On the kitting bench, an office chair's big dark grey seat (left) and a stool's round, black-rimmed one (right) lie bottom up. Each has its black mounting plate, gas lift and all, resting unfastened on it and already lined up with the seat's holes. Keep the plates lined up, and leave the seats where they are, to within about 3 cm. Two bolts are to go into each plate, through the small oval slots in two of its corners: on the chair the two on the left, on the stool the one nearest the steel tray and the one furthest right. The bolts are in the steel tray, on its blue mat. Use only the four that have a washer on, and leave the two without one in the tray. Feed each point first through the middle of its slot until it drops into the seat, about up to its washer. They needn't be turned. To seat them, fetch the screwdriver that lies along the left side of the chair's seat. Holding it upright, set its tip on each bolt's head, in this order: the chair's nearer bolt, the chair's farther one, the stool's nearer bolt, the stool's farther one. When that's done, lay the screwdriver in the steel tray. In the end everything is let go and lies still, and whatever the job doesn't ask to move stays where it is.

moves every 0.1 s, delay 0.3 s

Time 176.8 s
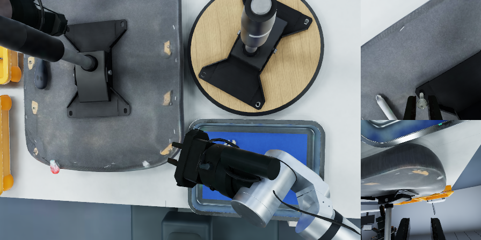C601 R462674218425565509476485404024e559620171 L386691299514598516587496450013e375617227

hold
hold
hold
L500502501e501501500
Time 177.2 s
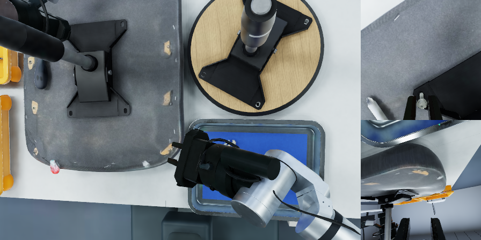C601 R462674218425565509476485404024e559620171 L386695297514598515587496451013e375620225

L501505502e504499502
L502505502e504499502
L502502501e502500501
hold
hold
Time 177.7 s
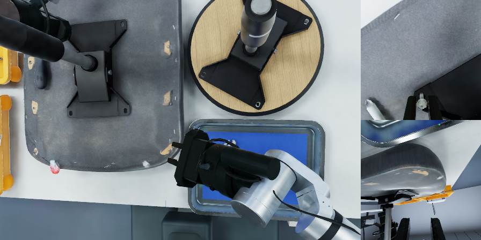C601 R462674218425565509476485404024e559620171 L386696297514598516587496451013e375619225

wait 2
L500500500500500500514
L500500500500500500512
L500500501500500500510
hold
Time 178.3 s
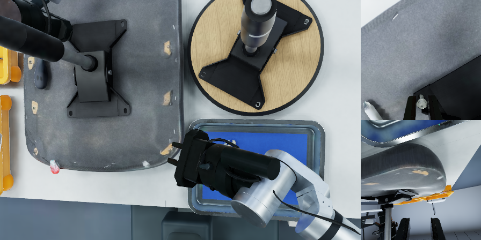C601 R462674218425565509476485404024e559620171 L386697297514598515587496451014e376619226

hold
hold
hold
hold
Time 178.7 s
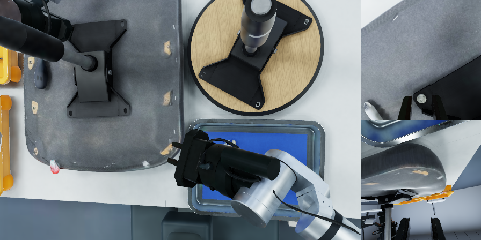C601 R462674218425565509476485404024e559620171 L386697298514598515587496450024e376619226

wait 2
R501501500e500500501
R502504501502499498500e500500501
R504508501504498496500e500499502
R506512501506497495500e501499503
R508515502508495493500e501498503
R510517503509494492500e501499504
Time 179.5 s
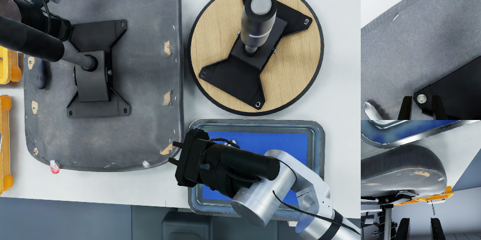C601 R463675218426566510477488404024e559620172 L386697297514598515587496451024e376619226

R512519504511493491500e501498504
R514521504513492489500e502497504
R515521504515490488500e502497505
R516521505516488488500e502497505
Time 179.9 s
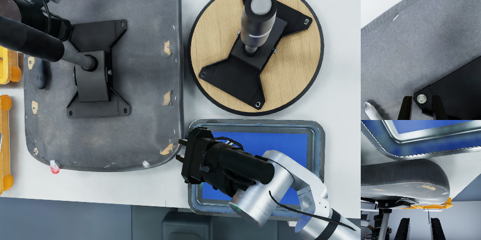C601 R467682220433573514485505401024e560619173 L386697297514598515587496451024e376619226

R518521506516487487500e502497505
R518520506517486486500e502496506
R518518506519484486500e502496506
R518517506519482485500e503495505
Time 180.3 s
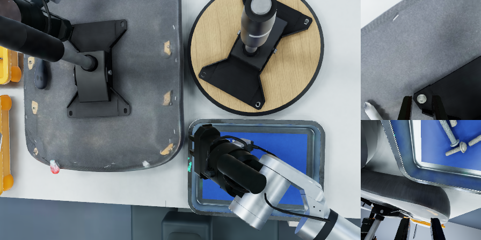C601 R473690222443579520501526403024e561618175 L386697297514598515587496451024e376619226

R518515506519481485500e502495506
R516513506520480485500e503495506
R516511504520479485500e503495505
R514509503519477486500e503494505
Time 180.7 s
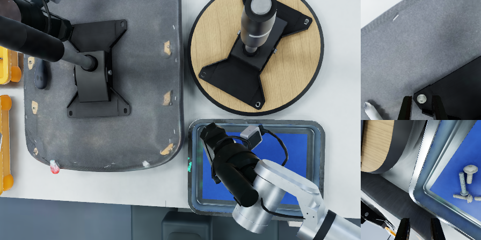C601 R481697225454583531531548418024e562616177 L386697297514598515587496451024e376619226

R512507502519476486500e503494505
R510505500519476486500e503494505
R508504497518475486500e503494505
R507504496518474486500e503494505
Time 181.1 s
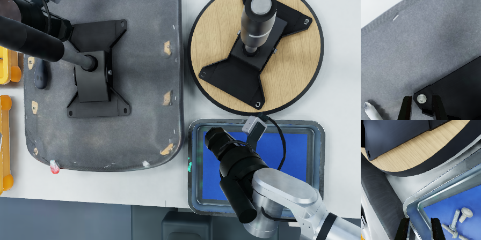C601 R487701227460581543568558455024e563614179 L386697297514598515587496451024e376619226

R505503494517474487500e503494505
R504502491516475488500e503494504
R503502489515475489500e503494504
R502502487514475489500e503494503
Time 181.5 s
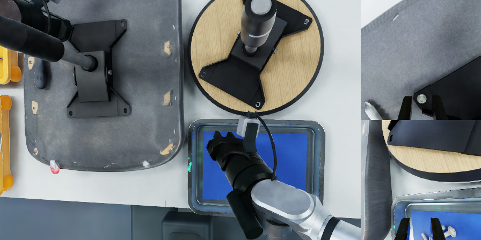C601 R489702226459577549586550494024e564612181 L386697297514598515587496451024e376619226

R502502485513475490500e503494503
R502502484513476491500e502494503
R503502483512478491500e502494503
R502502483510480492500e502495503
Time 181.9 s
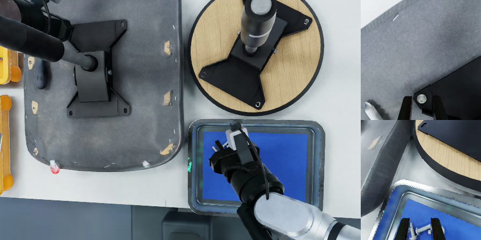C601 R490702222452573549587533536024e565609182 L386697297514598515587496451024e376619226

R502502483509481493500e502495502
R502502484508483494500e502495502
R502502485506485495500e502496502
R503501488505487496500e501496501
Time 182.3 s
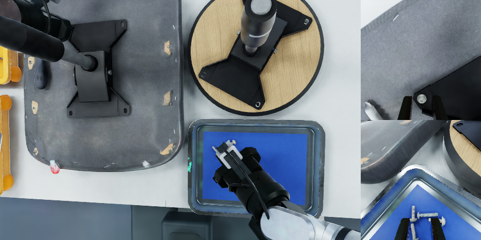C601 R490703215446571545574514566024e566607183 L386697297514598515587496451024e376619226

R503501490505490497500e501497501
R502502492503493497500e501498501
R502501495501496498500e500499500
Re500499500
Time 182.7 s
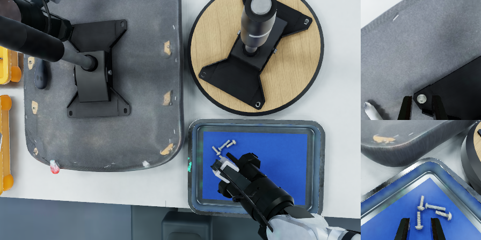C601 R490703209441571540559503581024e566606184 L386697297514598515587496451024e376619226

hold
hold
hold
hold
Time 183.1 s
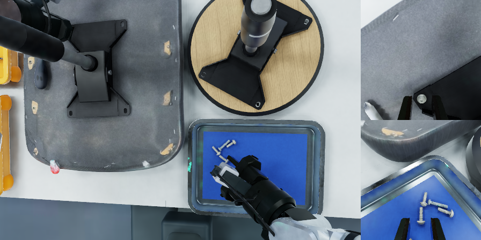C601 R491703208441571538555500584024e566606184 L386697297514598515587496451024e376619226

R500509500e497507500
R500524501500501500500e491519500
R499528502e489522501
R499515501e494512501
R500504501
hold
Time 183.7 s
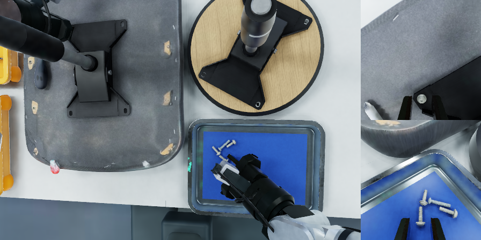C601 R491710208441571539556501583024e565609184 L386697297514598515587496451024e376619226

hold
hold
hold
R500500500500500500476
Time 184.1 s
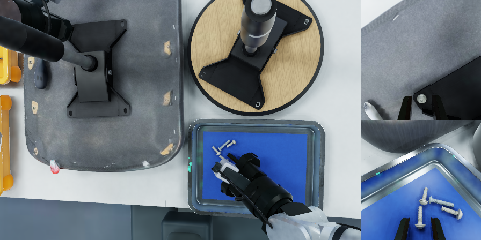C601 R491711208441571539555500583024e563611184 L386697297514598515587496451024e376619226

R500500500500500500476
R500500500500500500489
R500500500500500500489
R500500500500500500489
hold
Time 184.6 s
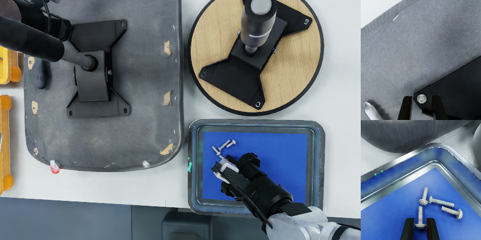C601 R491711208441571539555500583012e564610184 L386697297514598515587496451024e376619226

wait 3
R500495501e502497500
R502484503e506487501
R505469504501500500490e511474503
R505456505e514463503
R504447503e515456502
R501442501e512452500
R498444499e509453499
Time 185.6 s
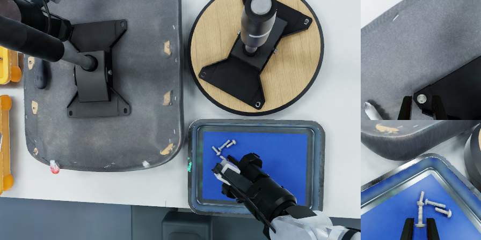C601 R492702209441571539555500583012e566604185 L386697298514598515587496451024e376619226

R495449496e505458498
R495460496e503466497
R496475497e501479498
R499490499e500491499
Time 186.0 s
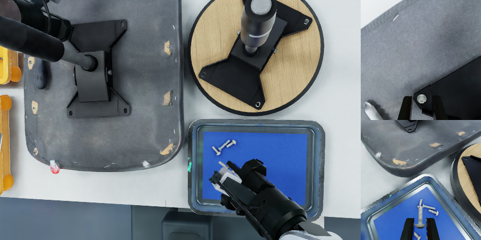C601 R492677209441571539555500583012e571585185 L386697298514598515587496451024e376619226

R500497500
hold
hold
hold
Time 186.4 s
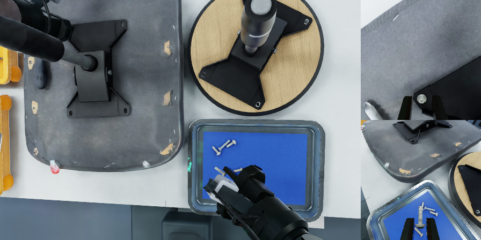C601 R491671208441571539556500583012e572578184 L386697298514598515587496451024e376619226

R501501503501498500490e500499501
R505504511504494498490e499498504
R513509525509488494490e498497508
R520511538513483490490e497495511
R529511551516481486490e497493513
R537508562518480483490e496491514
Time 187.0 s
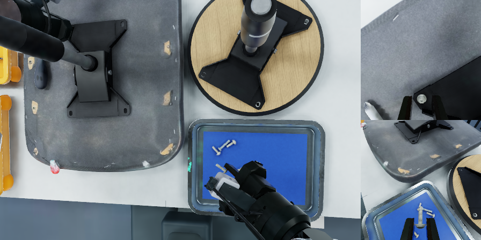C601 R492672211440570538550495587012e571577185 L386697298514598515587496451024e376619226

R545502572518480480490e495490514
R551494578517483477490e495488512
R555485580516487476490e495488511
R554478574514491477490e496488509
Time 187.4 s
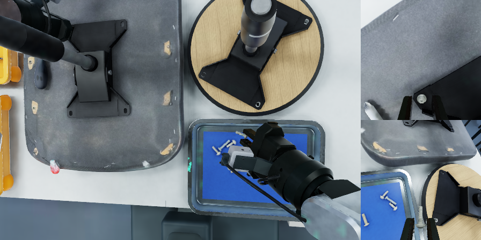C601 R507677236446575538515465592012e570574191 L386697298514598515587496451024e376619226

R550474564512495480490e496489506
R539475548509498485490e497492504
R524483529505499491490e498495502
R510493511502500497490e499498501
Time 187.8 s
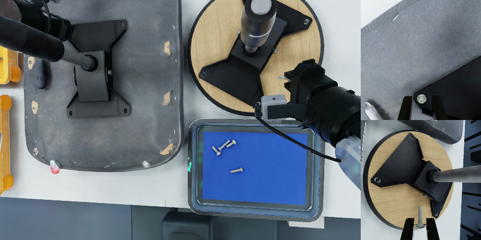C601 R526671262463581545490448585012e568570195 L386697298514598515587496451024e376619226

R502498503
hold
hold
hold
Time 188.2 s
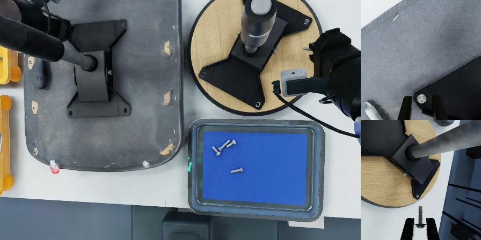C601 R535665272471582550483444581012e567568196 L386697298514598515587496451024e376619226

hold
R501504502500497497490e499502503
R503515508501488489490e496509513
R504528516501478480490e491518526
R505537523501470474490e485526535
R505541528502465469490e479531539
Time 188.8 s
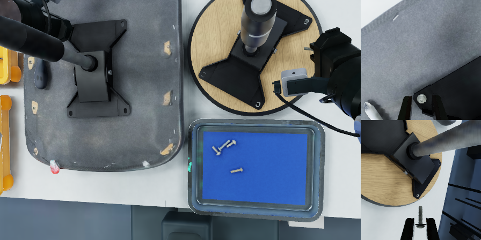C601 R535667273473583549477445580012e566569198 L386697298514598515587496451024e376619226

R504540531501464467490e474532539
R502536532500464467490e470532536
R501527531500469471490e470528530
R499518525500476478490e475521522
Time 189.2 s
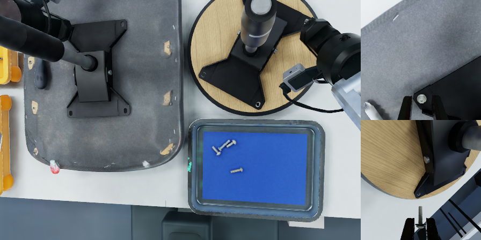C601 R538682283488590542425464556012e560579211 L386697298514598515587496451024e376619226

R498510516500486486490e483513513
R499505506500495494490e493505505
hold
hold
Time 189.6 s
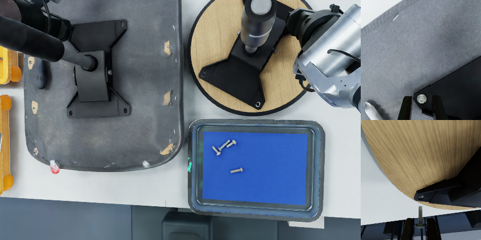C601 R539692294507591540402499518012e549589222 L386697298514598515587496451024e376619226

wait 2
R499507502e497505501
R499519504e490516504
R499523502e489518504
R500513500e494510502
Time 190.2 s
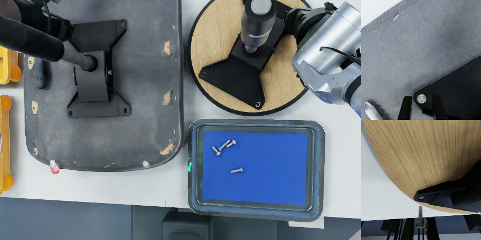C601 R539693295508591541402501517012e548591223 L386697298514598515587496451024e376619226

R500504500
hold
hold
hold
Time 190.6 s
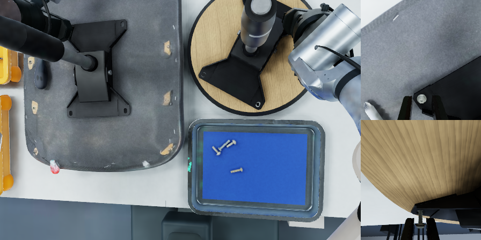C601 R539699296508591541402501517012e545596224 L386697298514598515587496451024e376619226

hold
R500500500500500500514
R500500500500500500513
R500500500500500500510
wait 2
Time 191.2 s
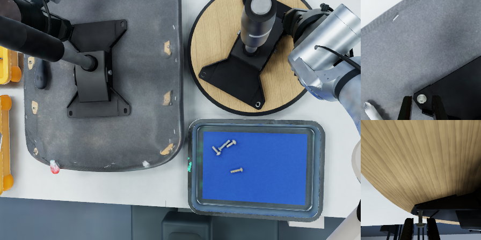C601 R539699296508591541402501517018e544596224 L386697298514598515587496451024e376619226

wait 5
R504492498499501500500e505493498
R513473493497505500500e514477495
R521450487495509501500e523459489
R521440478493511502500e526451483
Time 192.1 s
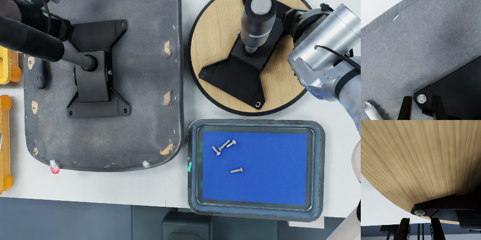C601 R539699296508591540402501518023e545594224 L386697298514598515587496451024e376619226

R515446473492509503500e523457480
R507464479494505503500e515472484
R502485492e506488493
R500497498
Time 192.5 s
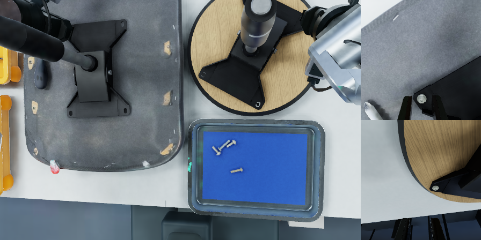C601 R546680288510595530404501530023e553581219 L386697298514598515587496451024e376619226

hold
hold
hold
hold
